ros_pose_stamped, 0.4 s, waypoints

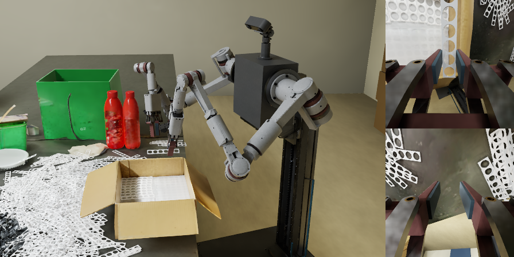R 437 -244 92, 3 25 -97, -79 -59 -17, 31. L 494 189 184, 5 -35 -94, -21 -92 33, 20. Camera 941 1678 839, -32 -88 -34, -94 34 0
right_pose: {position: {x: 0.4375, y: -0.2439, z: 0.0916}, orientation: {x: -0.890, y: 0.439, z: 0.043, w: 0.118}}
right_gripper: {position: 0.0312}
left_pose: {position: {x: 0.4938, y: 0.1888, z: 0.1842}, orientation: {x: 0.978, y: -0.101, z: 0.043, w: 0.175}}
left_gripper: {position: 0.0204}

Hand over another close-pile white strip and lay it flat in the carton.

right_pose: {position: {x: 0.3985, y: -0.3273, z: 0.0516}, orientation: {x: -0.965, y: 0.239, z: -0.011, w: 0.103}}
right_gripper: {position: 0.0317}
left_pose: {position: {x: 0.4939, y: 0.1889, z: 0.1842}, orientation: {x: 0.978, y: -0.101, z: 0.043, w: 0.175}}
left_gripper: {position: 0.0174}
